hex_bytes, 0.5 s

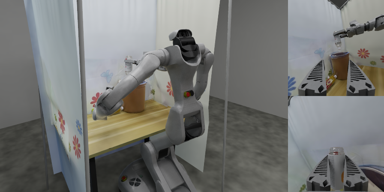R -132 344 1783, -84 3 55, 53 31 79, 64. L -208 510 1528, 18 -4 98, 97 17 -17, 98. Base. Camera 820, 0 34 94, 100 0 0

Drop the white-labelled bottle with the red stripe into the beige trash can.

8A2D638E66197A146585E7E08137F27F87F48032A0800800800
